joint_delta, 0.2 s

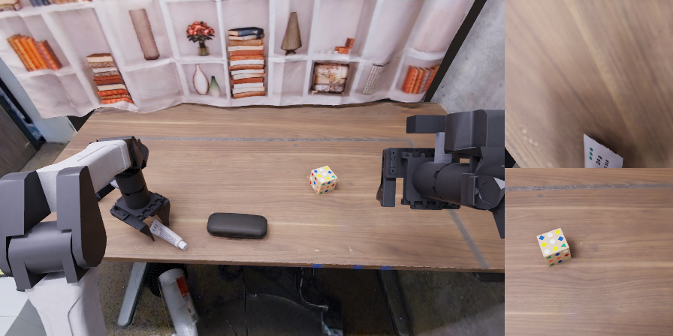R joints 0 73 72 -42 1 1, 337 -249 223, 73 -1 -69, -1 -100 1, 74. L joints 9 125 97 -66 -3 -53, 373 282 28, -7 4 -100, 88 -47 -8, 51. Camera 16 32 636, 69 1 -72, 2 -100 0

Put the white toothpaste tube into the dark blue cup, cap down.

L548616647395633584499
